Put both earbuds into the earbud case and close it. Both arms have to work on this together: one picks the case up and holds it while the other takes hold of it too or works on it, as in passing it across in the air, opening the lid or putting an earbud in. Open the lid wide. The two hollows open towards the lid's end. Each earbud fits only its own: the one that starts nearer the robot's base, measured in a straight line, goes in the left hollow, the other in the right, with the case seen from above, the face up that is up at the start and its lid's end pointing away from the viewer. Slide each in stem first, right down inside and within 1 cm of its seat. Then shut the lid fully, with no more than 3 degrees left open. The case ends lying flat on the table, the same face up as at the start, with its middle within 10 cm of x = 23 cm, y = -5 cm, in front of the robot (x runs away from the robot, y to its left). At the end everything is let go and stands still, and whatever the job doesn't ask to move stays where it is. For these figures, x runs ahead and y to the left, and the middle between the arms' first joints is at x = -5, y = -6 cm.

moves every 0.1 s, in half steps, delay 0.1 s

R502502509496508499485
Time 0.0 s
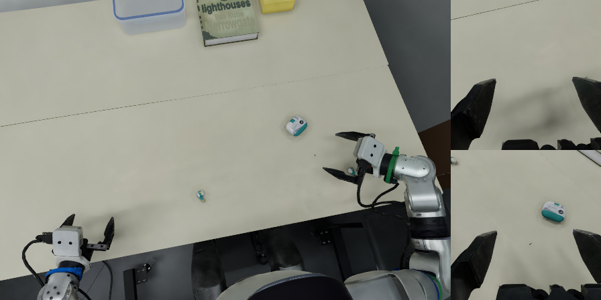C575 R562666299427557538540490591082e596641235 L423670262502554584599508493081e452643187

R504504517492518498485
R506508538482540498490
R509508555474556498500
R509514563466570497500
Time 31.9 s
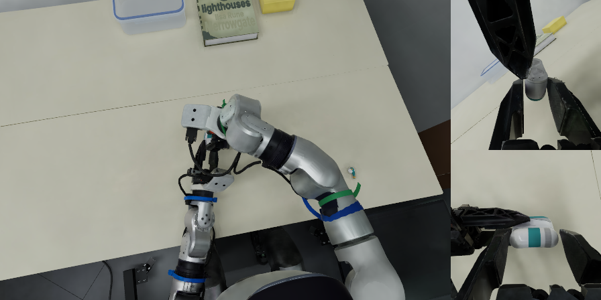C575 R491661306465594504514501599053e537618276 L490666306511499599579561492021e477665213

L489496502505498550490
L489496502506498548490
L489496502506498546490
L490496500507498544490
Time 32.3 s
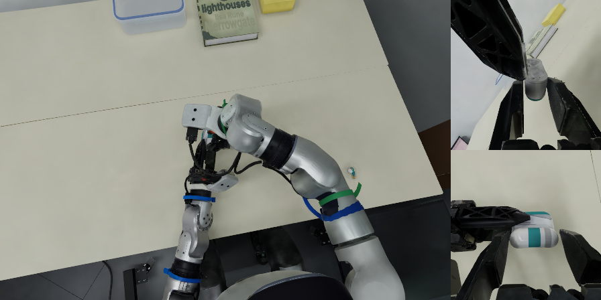C575 R491661307465594504514500599053e538617276 L489665306511499599559581494021e474664214

L490496500505498542490
L490496500506498540490
L492494500504498538490
L494496501503498525490
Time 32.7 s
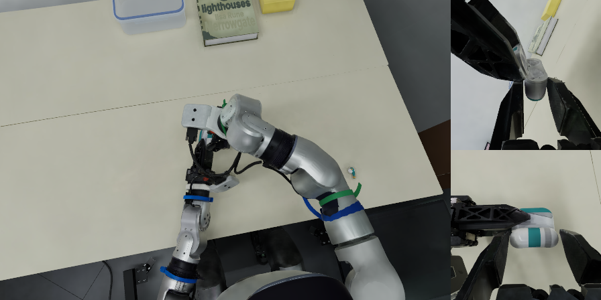C575 R491661307465594504513500599053e538617276 L488665306511499599538592497021e471663214

L494496499503498513490
L494498499
L496498499
L496498499
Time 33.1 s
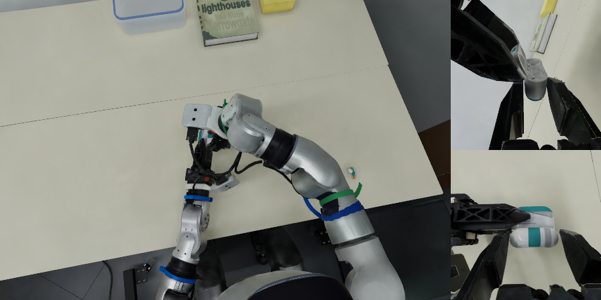C575 R491661307465594504513501599053e538617276 L488665307511499599532595497021e471663215

L496498499
L496498499
L496498499
R502498500500500500514 L496498499
R504498499500500500509 L496498499
R504496499500500500506 L496498499
R503498497 L494498499
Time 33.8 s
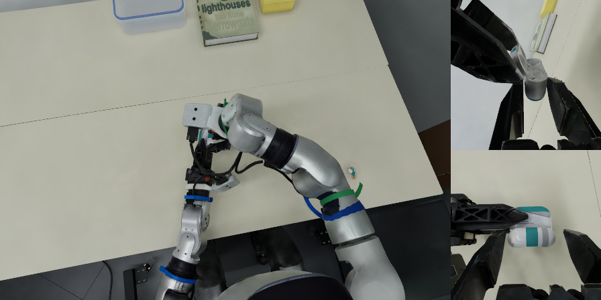C575 R491660307465593505513499599062e538617276 L488665306511499599531595497021e471663215

R507486497 L494498501
R509474498 L494498501
R510462492 L484498499499500494490
R512458490498506498500 L472500498495500485490
